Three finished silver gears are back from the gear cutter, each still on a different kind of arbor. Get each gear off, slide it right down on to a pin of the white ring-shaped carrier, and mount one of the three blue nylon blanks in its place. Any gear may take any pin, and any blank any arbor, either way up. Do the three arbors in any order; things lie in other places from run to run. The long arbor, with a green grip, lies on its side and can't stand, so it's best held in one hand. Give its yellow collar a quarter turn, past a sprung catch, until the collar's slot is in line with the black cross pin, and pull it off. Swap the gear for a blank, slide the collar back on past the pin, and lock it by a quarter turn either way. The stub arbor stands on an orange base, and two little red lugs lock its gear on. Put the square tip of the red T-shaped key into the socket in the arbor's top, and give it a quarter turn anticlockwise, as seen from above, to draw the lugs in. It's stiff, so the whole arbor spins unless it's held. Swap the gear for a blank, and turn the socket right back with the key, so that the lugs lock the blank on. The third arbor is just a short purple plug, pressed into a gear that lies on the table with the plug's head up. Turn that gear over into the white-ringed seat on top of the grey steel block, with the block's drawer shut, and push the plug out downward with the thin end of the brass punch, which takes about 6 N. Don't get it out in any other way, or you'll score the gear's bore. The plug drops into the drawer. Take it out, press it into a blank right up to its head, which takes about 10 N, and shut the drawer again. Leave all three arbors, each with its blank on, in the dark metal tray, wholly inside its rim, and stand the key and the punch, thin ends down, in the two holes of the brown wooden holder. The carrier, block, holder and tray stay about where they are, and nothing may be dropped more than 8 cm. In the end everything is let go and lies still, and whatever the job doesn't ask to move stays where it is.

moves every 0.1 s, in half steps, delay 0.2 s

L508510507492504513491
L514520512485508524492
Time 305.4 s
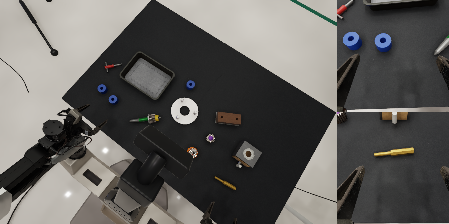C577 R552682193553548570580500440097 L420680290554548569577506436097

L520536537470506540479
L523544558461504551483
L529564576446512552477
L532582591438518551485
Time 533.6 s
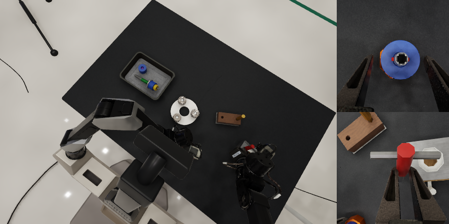C577 R576678252538575554572512432014 L526703246559576474461499408063

L502510493504500509500
L499510496
L496506495
L498502497
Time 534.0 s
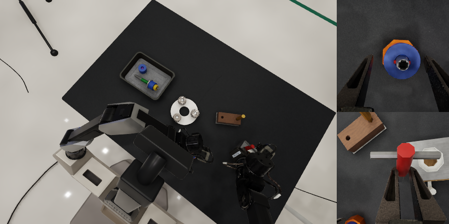C577 R576678252538575554572512432014 L526703246547586482462501407063

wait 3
L493524500501504502500
L486544501502508503500
L490552500501506502500
L500548503
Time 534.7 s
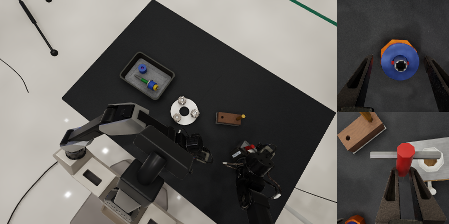C577 R576678252538575554572512432014 L525705245546587481461501408063

L504530502
L501518502
L501508502
hold
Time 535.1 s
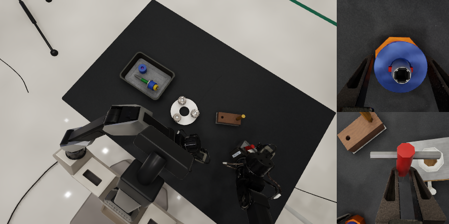C577 R576678252538575554572512432014 L525712245546587481460501408063

L501502502499500498460
L501500502500500497460
L500502503499502498460
L500502503500502500460
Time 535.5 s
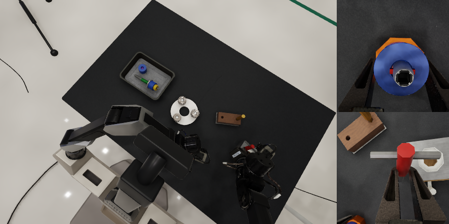C577 R576678252538575554572512432014 L525712245546587481460501408050

L500502503500500500460
hold
L504490502
L504482502500498497490
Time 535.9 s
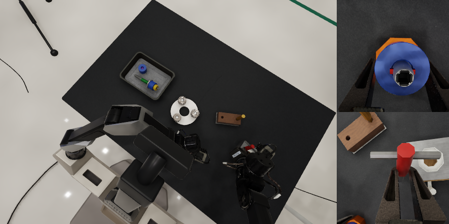C577 R576678252538575554572512432014 L525712245546586480459501409050

L503470500
L502460499
L503464498
L510466497498500494490
L512476499
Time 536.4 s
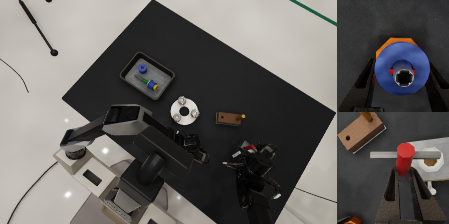C577 R576678252538575554572512432014 L523711246544588481459501409050

L510480497
L510480497
L508482497
L508484497
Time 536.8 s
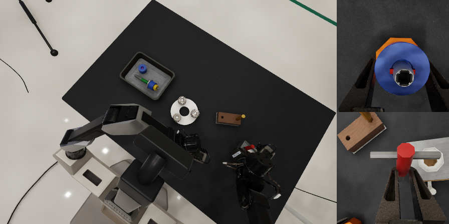C577 R576678252538575554572512432014 L524710246544588481459501409050

L506488498
L504494499
hold
hold
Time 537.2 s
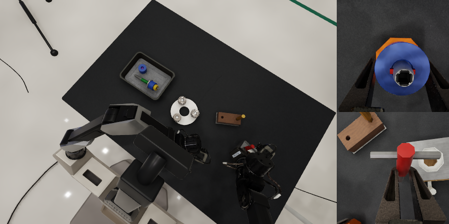C577 R576678252538575554572512432014 L524708245545587481459501409050

hold
L492490523500494500490
L485480544500490500490
L470460584500482500490
L462446613502474499490
L453438635500468497490
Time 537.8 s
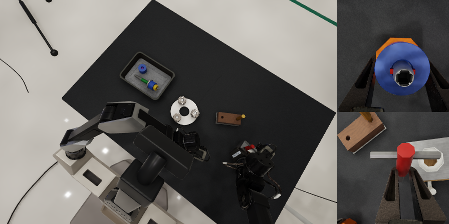C577 R576678252538575554572512432014 L523706250546587482463501407050

L450438641500466497490
L446448645502466499490
L444460646500466500490
L440472644501466502490
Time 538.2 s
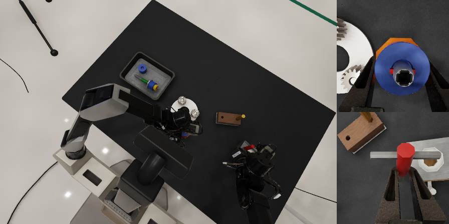C577 R576678252538575554572512432014 L515696274549587493482501402050

L438482645501464502490
L437492644501464502490
L437500644501466502490
L438514641500466503490
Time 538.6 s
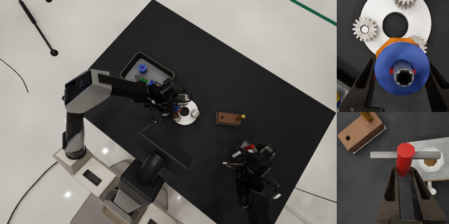C577 R576678252538575554572512432014 L504691301550587504505501400050

L440522641500466503490
L441536636500468503490
L444550629498468504490
L455562601496474505490
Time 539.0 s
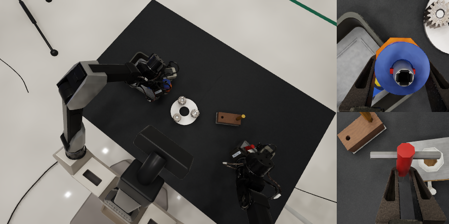C577 R576678252538575554572512432014 L493693328548586515527501404050

L466568575495482504490
L480568537494492502490
L486566518495494504490
L494558505497498502490
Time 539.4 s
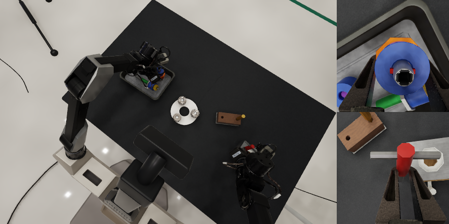C577 R576678252538575554572512432014 L486701345545587521542500409050

L497552502498500501490
L497534502
L494520499
L494510499
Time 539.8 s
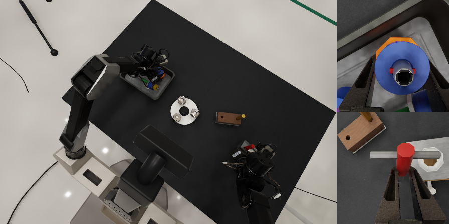C577 R576678252538575554572512432014 L486710347545587521543500410050

L494508499
L494508499
L494508499
L496506501
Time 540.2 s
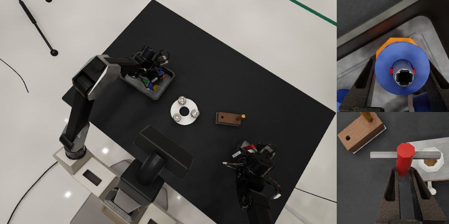C577 R576678252538575554572512432014 L486711347545587521543500410050

L496506501
L498504501
L498504501
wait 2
R488510517500496497490 L498500501500500500514
R475520531501494494490 L498500501500500500514
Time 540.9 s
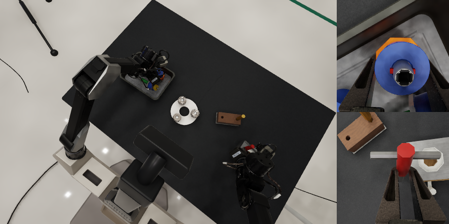C577 R576678252538575554572512432014 L486711347545587521543499410050

R463534565506490488490 L500500500500500500512
R458542588511488482490
R455548611515490476490 L504474499502500499500
R456552615515492474490 L507446502503500498500
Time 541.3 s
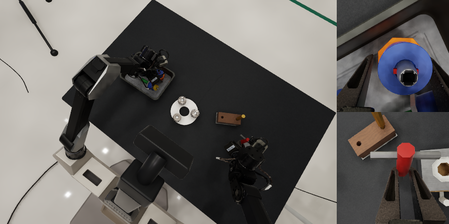C577 R571679261541569560576511435014 L486711348545587521543500410062

R460552607513492473490 L504432499
R466552592509492476490 L501428494500500500500
R478536568509496481490 L498456494
R486524548508498487490 L502478499
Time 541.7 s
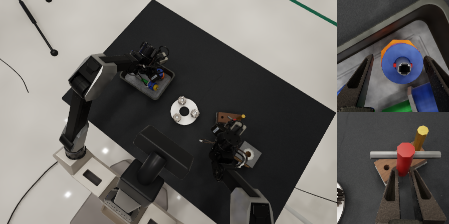C577 R565685282549552570580503441014 L486704348545587521543500410062

R493514525505498494490 L500496497
R497506512
R500508503 L500502497
R503510500 L500502497
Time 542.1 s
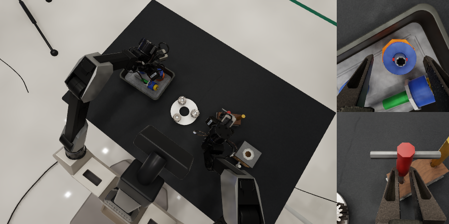C577 R562689290552545573582500442014 L486699348545587522543500410062

R504514499
R506518498
R503514498
R502508499
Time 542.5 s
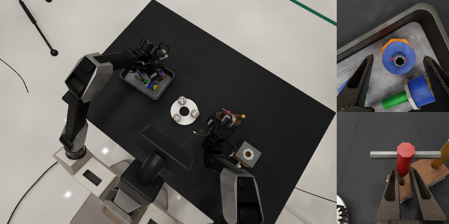C577 R563689291552544573581501442014 L486699347545587521543500410062

hold
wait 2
R505500496500490497490
R508500494505478496490
R509492496511460494490
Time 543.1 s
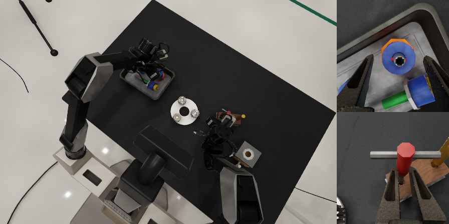C577 R563691291551544574582500443014 L486699347545587521543500410062

R508480504518448494490
R507478502518458494490
R504484502514470495490
R497492502506482498490
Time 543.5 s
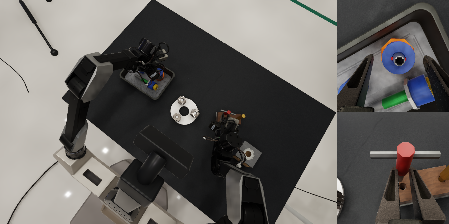C577 R563690291527536589596501470014 L486699347545587521543500410062

R498496501503490498490
R498498501502492499490
R500498500503494500490
R500504500502496499490
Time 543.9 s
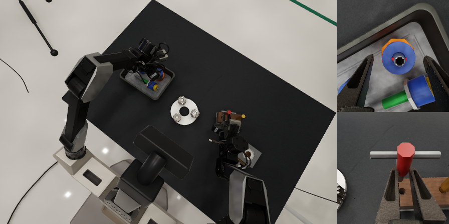C577 R563688292516531594599500483014 L486699347545587521543500410062

R500510500502496499490
R500516500
R503518498
R502510499
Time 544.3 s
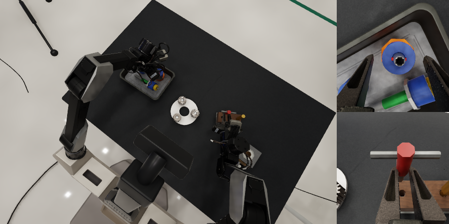C577 R563688292513529595599500486014 L486699347545587521543500410062

R502506499
hold
hold
hold
